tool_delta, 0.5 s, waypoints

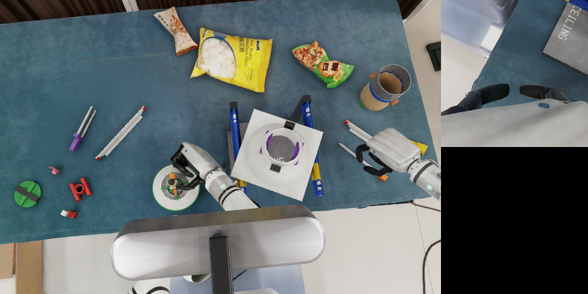R 364 949 173, -36 91 -23, -54 0 84, 12, tips 3 103 113, -13 117 145, -18 69 92, -34 75 80, -50 77 69. L -112 980 148, -59 75 -31, -20 24 95, 55, tips 0 90 128, 16 138 147, 20 69 88, 37 74 78, 53 78 69. Camera 1119, 0 97 23, 100 0 0

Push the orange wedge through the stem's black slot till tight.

R500500500500500500505t500500500i500499500 L499499514500500500507t500501499i500500500
